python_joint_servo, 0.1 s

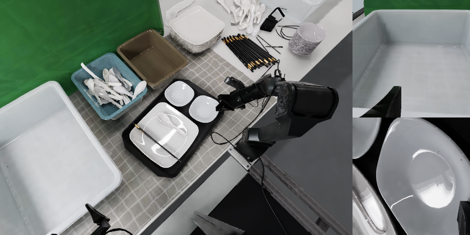R joints -51 79 -21 48 52 -44, 188 -327 54, 39 40 -83, -55 -62 -56, 4. L joints 3 1 -3 -3 16 5, 184 305 193, 98 4 -18, 3 -100 -2, 98. Camera 34 60 774, 31 -28 -91, -66 -75 0
right.servo_j([-0.888, 1.385, -0.368, 0.836, 0.910, -0.768])
right.gripper.move(0.004)
left.servo_j([0.050, 0.014, -0.055, -0.059, 0.279, 0.080])
left.gripper.move(0.098)

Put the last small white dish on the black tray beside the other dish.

right.servo_j([-0.884, 1.411, -0.357, 0.848, 0.902, -0.781])
right.gripper.move(0.000)
left.gripper.move(0.100)
